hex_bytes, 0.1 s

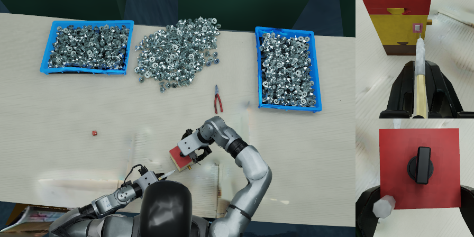R 49 1047 223, -42 87 -26, -52 0 86, 73. L -42 1079 136, 75 49 44, 51 0 -86, 10. Camera 1158, 1 95 31, 100 -1 0

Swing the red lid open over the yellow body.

7F47FC8077FD7F98079DA8097F980C7FB805807FFF
